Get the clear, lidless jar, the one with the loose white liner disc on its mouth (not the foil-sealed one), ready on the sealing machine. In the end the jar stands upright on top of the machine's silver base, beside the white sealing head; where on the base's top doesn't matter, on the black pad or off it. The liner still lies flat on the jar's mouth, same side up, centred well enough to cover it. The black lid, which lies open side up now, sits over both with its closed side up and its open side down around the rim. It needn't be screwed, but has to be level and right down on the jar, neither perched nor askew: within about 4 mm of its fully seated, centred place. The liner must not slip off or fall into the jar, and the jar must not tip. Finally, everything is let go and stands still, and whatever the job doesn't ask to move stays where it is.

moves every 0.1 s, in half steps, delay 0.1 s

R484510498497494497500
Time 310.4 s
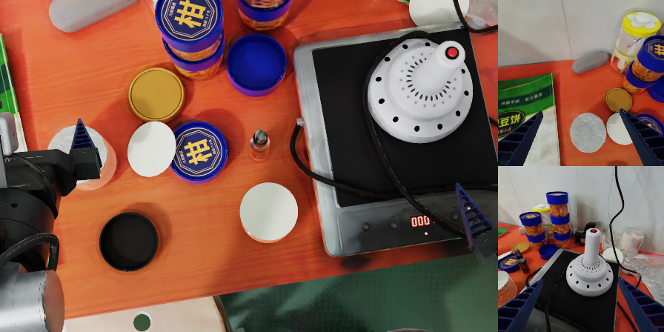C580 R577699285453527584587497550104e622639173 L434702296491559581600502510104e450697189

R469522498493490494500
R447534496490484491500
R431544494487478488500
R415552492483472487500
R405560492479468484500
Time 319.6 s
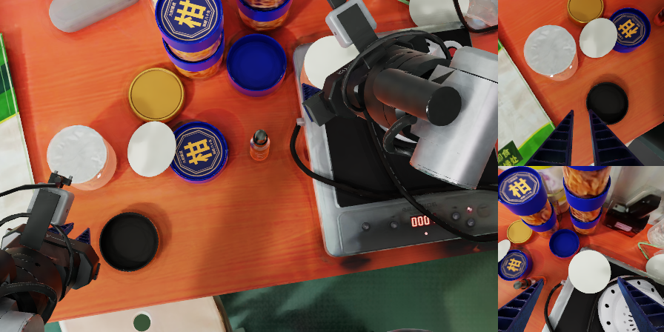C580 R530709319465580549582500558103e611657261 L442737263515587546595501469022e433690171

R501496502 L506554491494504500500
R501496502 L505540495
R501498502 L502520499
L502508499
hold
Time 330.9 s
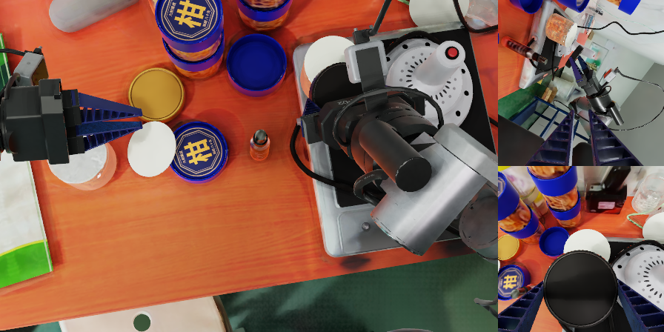C580 R533717312480578560596504527091e597685242 L469693295596522517512413547021e421667227

R507508504498502491490 Le488490497
Re504494509 L499506498
Re507494506
hold
hold
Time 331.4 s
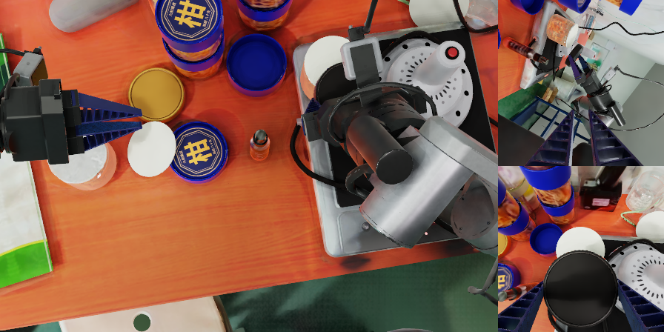C580 R534718313484579559597500526091e596684245 L469693295596522517512413547021e420666227

hold
hold
hold
R495508517
R493516535
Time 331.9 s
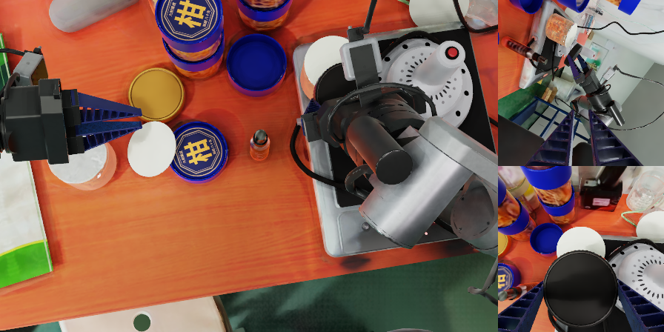C580 R534719315484579560597500526091e595684247 L469693295596522517512413547021e419665227

R492520545
R489520551
R491514543
R493510533
R496508522498500499490
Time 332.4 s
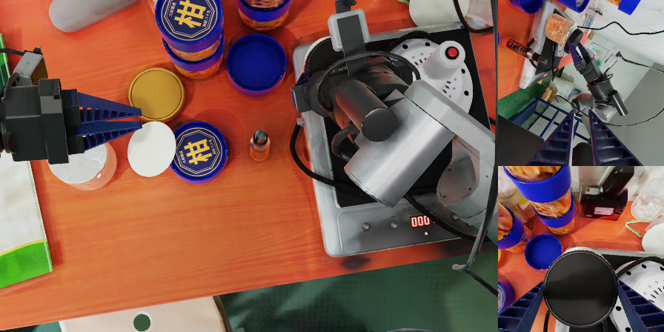C580 R531723325484579559597500526091e592682251 L469693295596522517512413547021e419665227

R499506512
R500506506494500498490
R501508504490500497490e494488521
R503506505486502496490
R504508501483502493490
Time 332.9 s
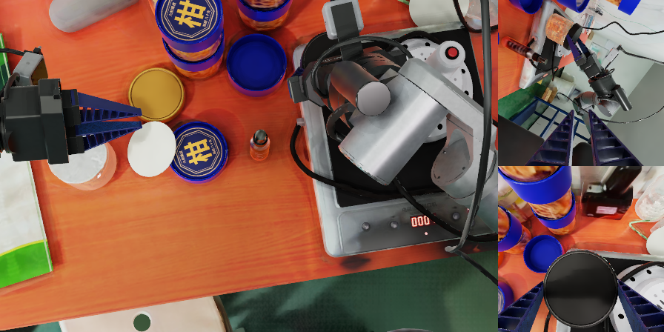C580 R531725326485583553596500526091e590681254 L469693295596522517512413547021e419665227

R501510502485500496490
R501512502488500497490
R504512501492502498490
R500508500e506490510
R502504501e509490506
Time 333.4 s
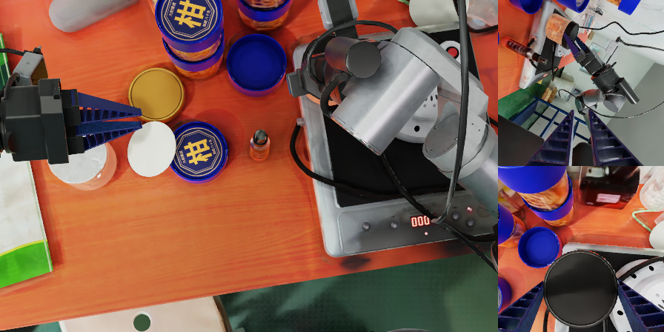C580 R531727326487588545597501526091e587679259 L469693295596522517512413547021e419665227

R503502503
hold
hold
hold
R502502499501500498514
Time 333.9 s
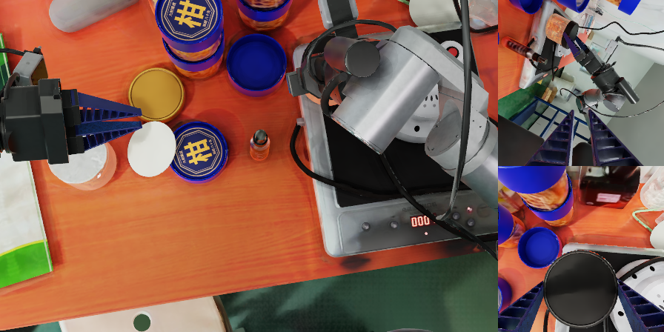C580 R531727326487588546597500526091e588678259 L469693295596522517512413547021e419665227

R502500499501500498513
R501500498500500500511
hold
hold
hold
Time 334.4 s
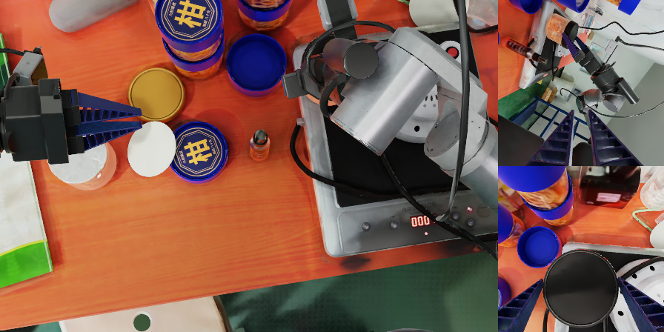C580 R531727326488588545596500526103e588677260 L469693295596522517512413547021e419665227

hold
R502478501
R502458501
R499434498
R501424488
R501432488e519460530
R501448490e523456529
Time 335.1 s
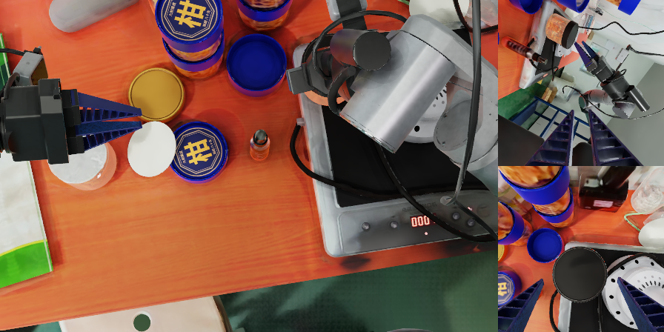C580 R532713323487588545597501525103e589674263 L469693295596522517512413547021e419665227

R501474496
R499492498
hold
hold
hold
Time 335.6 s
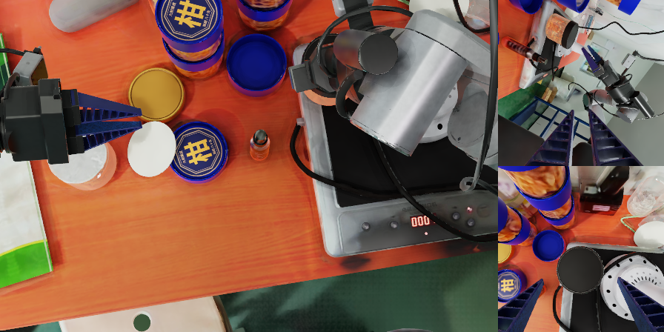C580 R532709323487588546597500526103e591669266 L469693295596522517512413547021e419665227

hold
hold
hold
hold
hold
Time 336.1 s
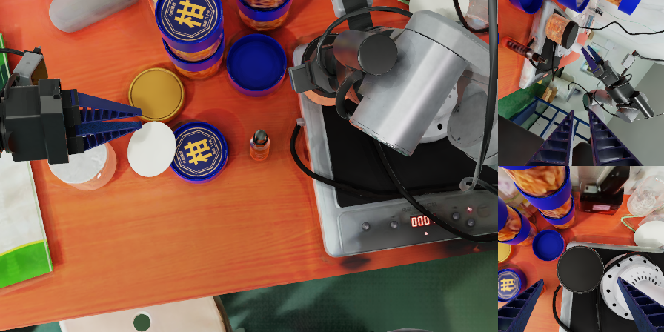C580 R532710322488588546597500526103e591669266 L469693295596522517512413547021e419665227

hold
hold
hold
hold
hold
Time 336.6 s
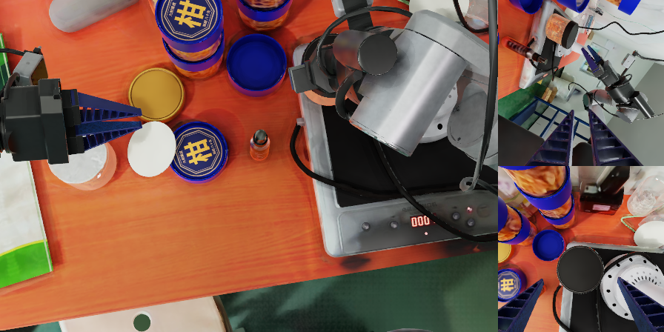C580 R532710322488588546597500526103e591669266 L469693295596522517512413547021e419665227

done
